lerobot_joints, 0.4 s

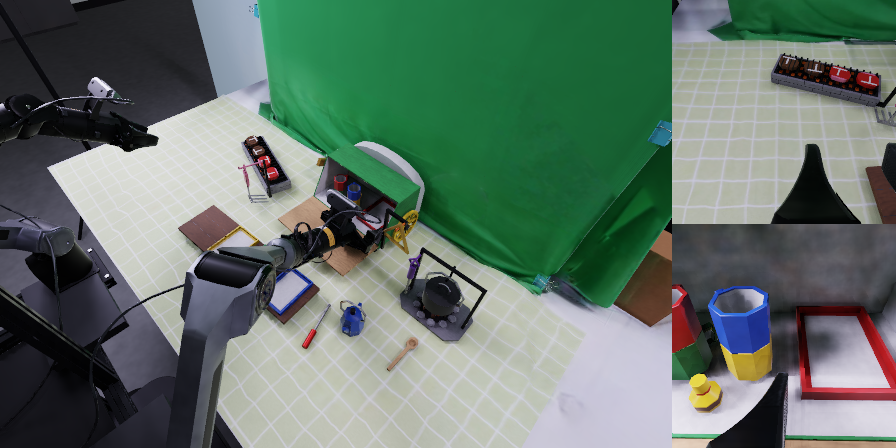R joints 32 136 -83 53 -37 -35, 562 -76 59, 94 2 -35, 2 -100 1, 84. L joints 27 52 -34 -42 32 53, 275 353 221, 81 3 -58, 3 -100 0, 45. Camera 125 -444 698, 45 48 -75, 74 -68 0
{"right_j1.pos": 32.4, "right_j2.pos": 135.6, "right_j3.pos": -83.5, "right_j4.pos": 52.7, "right_j5.pos": -37.0, "right_j6.pos": -35.1, "right_grip.pos": 84, "left_j1.pos": 27.4, "left_j2.pos": 52.3, "left_j3.pos": -34.4, "left_j4.pos": -41.7, "left_j5.pos": 31.7, "left_j6.pos": 53.0, "left_grip.pos": 45}

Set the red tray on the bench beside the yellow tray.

{"right_j1.pos": 31.6, "right_j2.pos": 137.5, "right_j3.pos": -87.3, "right_j4.pos": 54.2, "right_j5.pos": -35.7, "right_j6.pos": -37.5, "right_grip.pos": 85, "left_j1.pos": 27.4, "left_j2.pos": 52.3, "left_j3.pos": -34.4, "left_j4.pos": -41.7, "left_j5.pos": 31.8, "left_j6.pos": 53.0, "left_grip.pos": 44}
